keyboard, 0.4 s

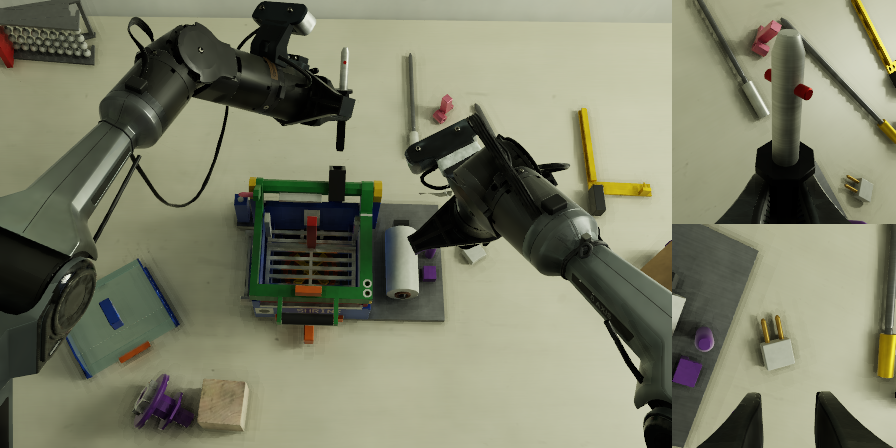R 191 719 335, 17 95 27, 89 -27 37, 24. L 26 679 462, 70 67 25, 69 -52 -51, 14. Camera 849, 3 91 42, 100 -4 0

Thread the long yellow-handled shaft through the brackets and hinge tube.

R> d39 f19 w15 k4 e2 l2 L> x14
